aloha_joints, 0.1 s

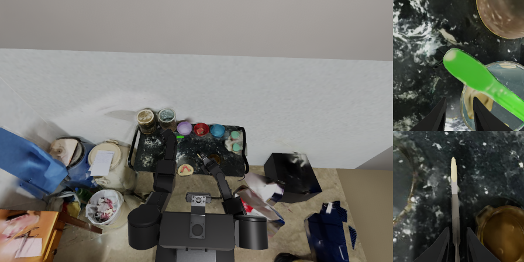R joints -14 2 21 -88 1 17 62, 468 -47 26, 56 23 -79, 59 -79 19, 18. L joints 45 4 0 52 1 44 -77, 604 219 69, 29 9 -95, 66 -74 13, 29. Camera -118 10 1331, 54 1 -84, 4 -100 1
[0.779, 0.067, 0.000, 0.911, 0.018, 0.768, -1.336, 0.29, -0.250, 0.042, 0.372, -1.543, 0.011, 0.290, 1.087, 0.18]

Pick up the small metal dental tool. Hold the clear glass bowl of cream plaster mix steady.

[0.774, 0.061, -0.014, 0.891, 0.074, 0.772, -1.302, 0.30, -0.242, 0.044, 0.374, -1.527, 0.018, 0.287, 1.067, 0.19]
